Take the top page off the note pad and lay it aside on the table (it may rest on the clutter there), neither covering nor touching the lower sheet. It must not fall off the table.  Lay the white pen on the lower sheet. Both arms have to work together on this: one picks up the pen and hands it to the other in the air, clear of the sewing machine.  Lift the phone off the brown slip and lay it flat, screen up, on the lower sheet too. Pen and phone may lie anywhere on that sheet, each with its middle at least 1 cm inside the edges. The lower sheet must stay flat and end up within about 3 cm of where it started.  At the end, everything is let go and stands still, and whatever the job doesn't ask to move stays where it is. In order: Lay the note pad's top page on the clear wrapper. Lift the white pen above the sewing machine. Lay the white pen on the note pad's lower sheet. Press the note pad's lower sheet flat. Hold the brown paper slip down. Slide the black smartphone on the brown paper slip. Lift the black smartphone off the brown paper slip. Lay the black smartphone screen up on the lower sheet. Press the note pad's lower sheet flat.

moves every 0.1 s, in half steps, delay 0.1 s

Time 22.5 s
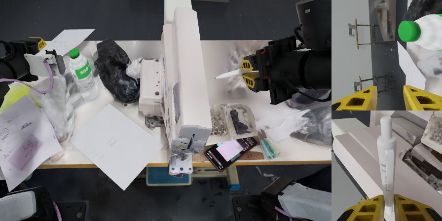C558 R540588329461569561529572437010 L425613369526538589502592460028

R452430524534502510500 L533486454494490494500
R444428518536502512500 L533490454491488495500
R428416512540498513500 L545482447491490495500
R447426515534500513500 L530482457494490494500
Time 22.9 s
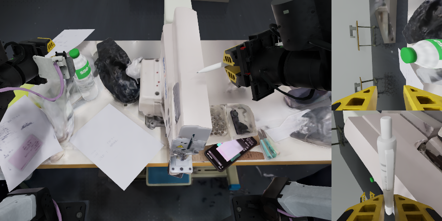C558 R532584330459564565532577444010 L433610364527539588503591459028

R447428518533504515500 L524472457497488494500
R441428516534502513500 L527464457498488493500
R424422508539498515500 L541452448501490493500
R441432510530500515500 L526456458504490493500
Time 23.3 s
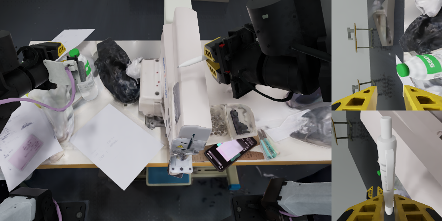C558 R521579330455557569534582455010 L441607357528540587503591458028

R445430511533500515500 L519458460503488491500
R439422509534498516500 L522462460503486491500
R424416505539496515500 L536454451503490491500
R441426504530496515500 L522458460504490490500
